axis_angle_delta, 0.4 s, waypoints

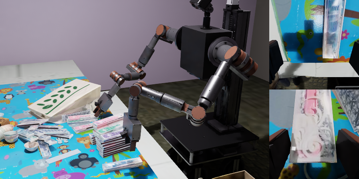R 609 -271 50, 63 -6 -77, -9 -100 1, 49. L 588 385 156, 9 0 -100, -2 -100 0, 72. Camera 1034 1674 946, -32 -88 -34, -94 34 0

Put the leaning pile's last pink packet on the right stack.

right position: 0.0 0.7 3.6; gripper: 4.0
left position: 0.0 0.0 0.0; gripper: 7.2
